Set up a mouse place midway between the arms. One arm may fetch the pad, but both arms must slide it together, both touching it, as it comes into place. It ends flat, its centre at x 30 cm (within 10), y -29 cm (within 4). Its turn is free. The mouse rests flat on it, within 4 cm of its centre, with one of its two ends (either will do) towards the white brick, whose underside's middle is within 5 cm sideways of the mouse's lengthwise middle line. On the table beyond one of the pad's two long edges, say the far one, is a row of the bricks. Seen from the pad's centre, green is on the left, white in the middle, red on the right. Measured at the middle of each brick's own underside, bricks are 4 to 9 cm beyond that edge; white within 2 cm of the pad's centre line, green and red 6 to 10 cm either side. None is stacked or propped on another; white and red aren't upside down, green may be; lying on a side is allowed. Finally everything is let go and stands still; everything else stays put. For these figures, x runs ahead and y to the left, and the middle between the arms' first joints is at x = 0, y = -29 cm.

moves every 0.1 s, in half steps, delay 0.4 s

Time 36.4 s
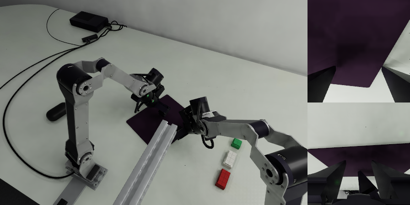C551 R529669357468582548417501444052 L508673384533590528426506567088

R496508497 L503502496
R496506497 L503502496
R496506497
R498506496 L501502497
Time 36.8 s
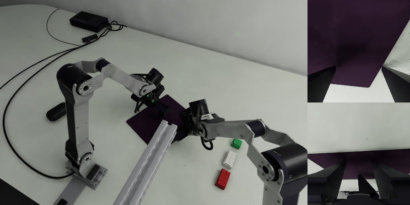C551 R529672357468582548417501444052 L508673384533590528426506567088

R498506496 L501502497
R498506496 L503502496
R498506496 L503502496
R498506496 L501502497
R498504496 L482500482500506500500
R498504496 L461498468500514500500
R498504496 L444498456496518500500
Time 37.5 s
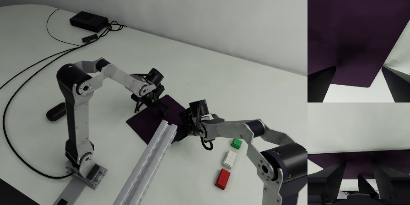C551 R529672358468581549417501444052 L508673384533590528426506567088

R499504498 L441498454496518500500
R510504488499498498500 L468498458496504500500
R521504480499494498500 L494500462498492501500
R535504471497492499500 L518500460498490501500
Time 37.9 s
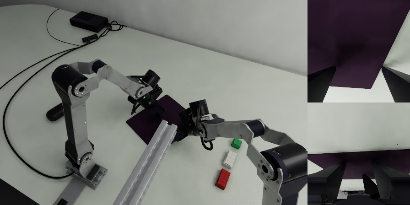C551 R529672358467581548418500443052 L504673380535590526432505573088

R542504468496492497500 L528498454498494501500
R546504468496494497500 L533498454497494499500
R544504467496494497500 L536498455497494499500
R545504469496494497500 L536498455499494498500
